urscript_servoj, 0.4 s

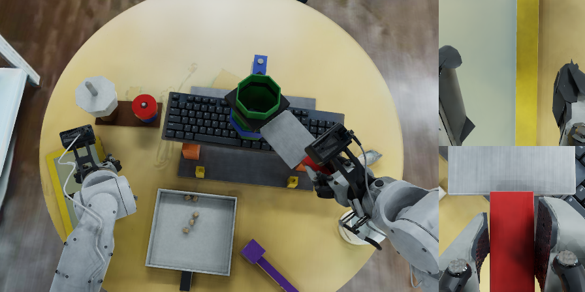R joints -59 -43 67 -124 -31 -2 71, 426 -133 262, 49 52 -70, 73 -68 0, 28. L joints 88 -83 -85 -105 100 36 -67, 408 365 64, 47 46 -75, 53 -83 -17, 52. Camera 221 22 918, 31 5 -95, 16 -99 0
servoj([-1.0342, -0.7484, 1.1691, -2.1636, -0.5459, -0.0404, 1.2476]) # right
rq_move(195) # right
servoj([1.5418, -1.4554, -1.4825, -1.8329, 1.7422, 0.6288, -1.1709]) # left
rq_move(145) # left

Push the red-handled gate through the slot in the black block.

servoj([-0.9677, -0.7532, 1.1027, -2.1321, -0.5507, -0.0235, 1.2369]) # right
rq_move(255) # right
rq_move(147) # left
